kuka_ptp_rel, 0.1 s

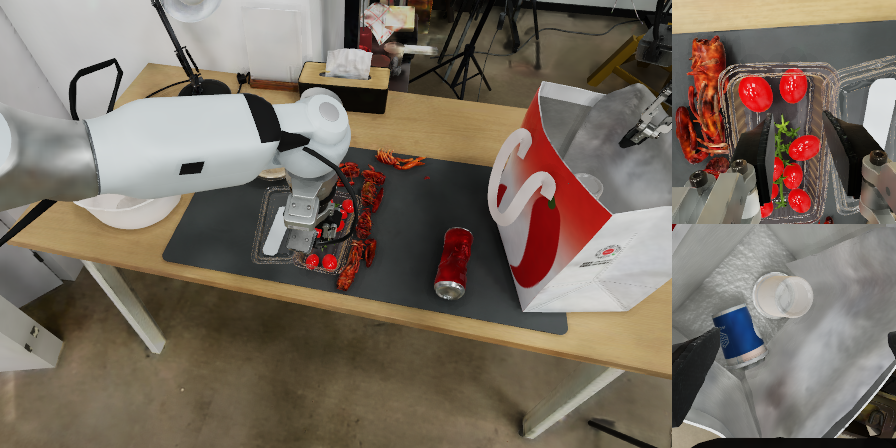R joints 70 68 -129 38 70 -26 -74, 702 -359 337, 33 4 -94, 81 -52 26, 98. L joints -53 -69 95 -80 -5 -36 65, 560 107 96, 11 7 -99, -2 100 7, 30. Camera 136 -28 753, 58 12 -80, 20 -98 0

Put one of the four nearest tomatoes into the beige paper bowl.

R: GRIP(98.3)
L: PTP_REL {A1 1.43, A2 -0.05, A3 0.22, A4 0.48, A5 1.79, A6 -0.47, A7 -1.37}
L: GRIP(29.8)
